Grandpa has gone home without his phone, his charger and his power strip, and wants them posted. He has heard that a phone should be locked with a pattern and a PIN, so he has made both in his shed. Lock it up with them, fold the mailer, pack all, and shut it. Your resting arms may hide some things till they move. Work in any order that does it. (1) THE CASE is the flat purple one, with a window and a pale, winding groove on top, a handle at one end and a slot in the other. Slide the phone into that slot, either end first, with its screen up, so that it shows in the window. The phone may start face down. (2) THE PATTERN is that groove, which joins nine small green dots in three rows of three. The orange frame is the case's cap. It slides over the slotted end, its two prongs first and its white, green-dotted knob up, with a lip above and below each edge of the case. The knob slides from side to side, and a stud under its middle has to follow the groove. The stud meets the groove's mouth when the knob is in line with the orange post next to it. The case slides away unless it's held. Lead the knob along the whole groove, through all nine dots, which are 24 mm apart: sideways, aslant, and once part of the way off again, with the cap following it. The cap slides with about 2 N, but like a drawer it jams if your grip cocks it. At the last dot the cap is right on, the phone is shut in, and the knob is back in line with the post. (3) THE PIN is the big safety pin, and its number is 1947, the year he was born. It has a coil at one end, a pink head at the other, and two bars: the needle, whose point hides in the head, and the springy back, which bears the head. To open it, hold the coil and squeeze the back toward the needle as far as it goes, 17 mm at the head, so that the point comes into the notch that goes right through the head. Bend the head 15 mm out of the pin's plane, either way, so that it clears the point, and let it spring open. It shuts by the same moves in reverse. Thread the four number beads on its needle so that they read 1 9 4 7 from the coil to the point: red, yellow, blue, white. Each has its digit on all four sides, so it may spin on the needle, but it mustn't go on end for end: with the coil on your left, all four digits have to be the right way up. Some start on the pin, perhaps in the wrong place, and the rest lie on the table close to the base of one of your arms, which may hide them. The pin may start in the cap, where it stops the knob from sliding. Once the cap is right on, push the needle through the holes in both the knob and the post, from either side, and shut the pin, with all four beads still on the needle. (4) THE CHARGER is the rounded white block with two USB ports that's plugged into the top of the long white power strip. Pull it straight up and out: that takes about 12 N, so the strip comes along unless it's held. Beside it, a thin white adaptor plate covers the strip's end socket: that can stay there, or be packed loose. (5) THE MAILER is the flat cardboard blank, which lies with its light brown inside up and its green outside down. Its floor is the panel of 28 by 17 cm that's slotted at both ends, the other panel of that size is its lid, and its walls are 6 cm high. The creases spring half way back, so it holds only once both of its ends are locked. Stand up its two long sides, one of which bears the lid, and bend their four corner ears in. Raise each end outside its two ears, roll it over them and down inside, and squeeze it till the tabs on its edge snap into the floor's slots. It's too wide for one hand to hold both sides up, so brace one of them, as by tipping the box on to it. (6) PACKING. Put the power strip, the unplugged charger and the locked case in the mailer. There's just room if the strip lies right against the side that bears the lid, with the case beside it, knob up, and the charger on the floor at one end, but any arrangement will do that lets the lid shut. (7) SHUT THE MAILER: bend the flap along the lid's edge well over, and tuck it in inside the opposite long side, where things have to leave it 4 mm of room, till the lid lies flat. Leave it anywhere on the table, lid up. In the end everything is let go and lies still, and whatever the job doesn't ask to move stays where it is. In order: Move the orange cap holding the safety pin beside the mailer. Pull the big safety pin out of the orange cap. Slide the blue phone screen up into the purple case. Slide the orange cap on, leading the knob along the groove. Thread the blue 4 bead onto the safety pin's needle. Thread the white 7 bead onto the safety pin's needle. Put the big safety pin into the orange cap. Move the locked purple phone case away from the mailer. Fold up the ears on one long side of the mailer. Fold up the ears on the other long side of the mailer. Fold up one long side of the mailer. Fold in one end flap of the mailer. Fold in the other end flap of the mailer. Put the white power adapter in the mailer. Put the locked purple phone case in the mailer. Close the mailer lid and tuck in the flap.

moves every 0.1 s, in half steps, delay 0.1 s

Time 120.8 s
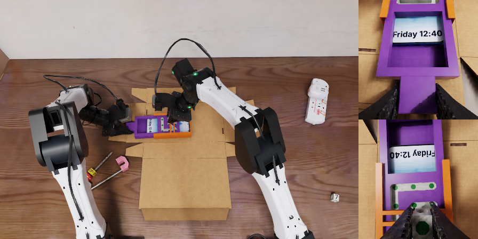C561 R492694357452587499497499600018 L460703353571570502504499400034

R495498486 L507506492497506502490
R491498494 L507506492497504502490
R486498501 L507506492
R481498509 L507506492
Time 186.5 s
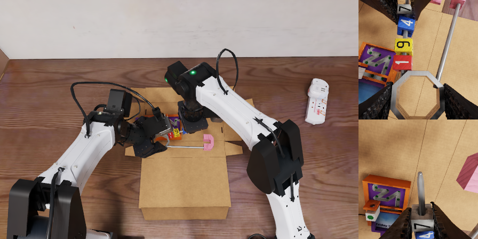C561 R512678338497600499526499403019 L491676327561578517529498404052

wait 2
R503500500502500499525
R503500500502500499525
R503500500502500499519
hold
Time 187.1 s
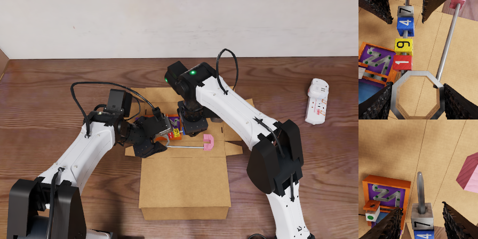C561 R512678338497600499526499403043 L491676327561578517529498404052

hold
hold
R507478500
R509456499
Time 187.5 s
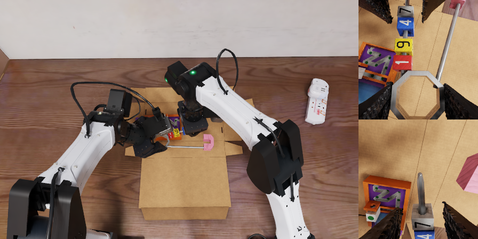C561 R512678337498600498526499403043 L491676327561578517529498404052

R536450516505488504500
R563460536509476509500
R555476532512442513500 L470504510500504500490
R532476526517416520500 L439508518499508498490
